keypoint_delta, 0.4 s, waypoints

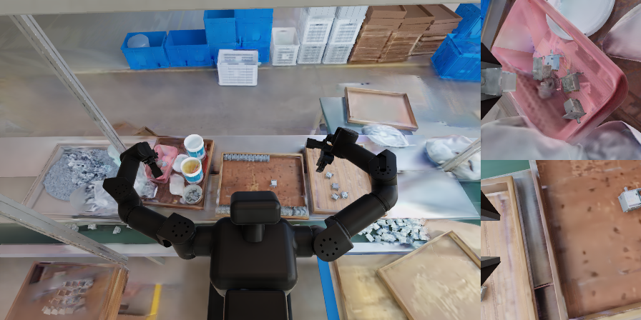R 405 1057 656, -17 98 -11, 25 15 96, 39. L -550 1099 759, -25 84 47, -85 4 -52, 22. Camera 1274, -2 83 56, 100 2 0

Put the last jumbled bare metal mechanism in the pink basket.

R500500500501501504499499496 L499565497512499509492501495
